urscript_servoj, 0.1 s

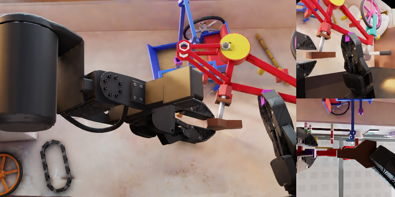R joints 54 -23 -5 -153 74 4 3, 357 -187 336, 97 25 0, 0 0 100, 18. L joints -73 38 -53 -132 88 75 -5, 305 -69 339, 1 -70 -71, -100 -1 -1, 25. Camera 159 0 909, 32 6 -94, 2 -100 -6
servoj([0.9442, -0.3935, -0.0908, -2.6714, 1.2885, 0.0715, 0.0573]) # right
rq_move(212) # right
servoj([-1.2676, 0.6578, -0.9193, -2.3097, 1.5296, 1.3139, -0.0805]) # left
rq_move(197) # left

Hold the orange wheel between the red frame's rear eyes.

rq_move(255) # right
servoj([-1.2922, 0.7517, -0.8532, -2.3325, 1.5863, 1.3242, -0.1431]) # left
rq_move(195) # left
